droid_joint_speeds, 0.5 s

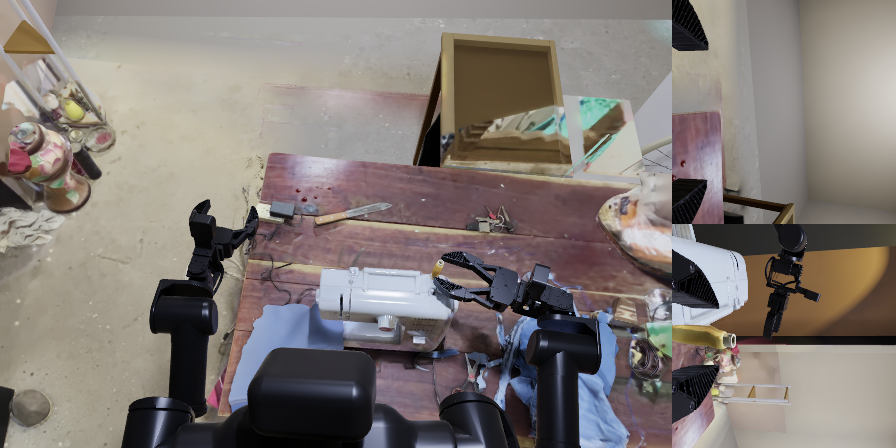R joints 15 -35 -23 -105 -36 7 77, 381 -267 308, 38 92 -5, 92 -38 0, 50. L joints -3 9 1 -119 7 42 -7, 587 223 249, 95 -16 -28, -17 -99 -1, 105. Camera -17 -25 1315, 45 -1 -89, -1 -100 0

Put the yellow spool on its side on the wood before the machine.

[0.00, 0.00, 0.00, 0.00, 0.00, 0.00, 0.00, 0.90, 0.00, 0.00, 0.00, 0.00, 0.00, 0.00, 0.00, 0.00]
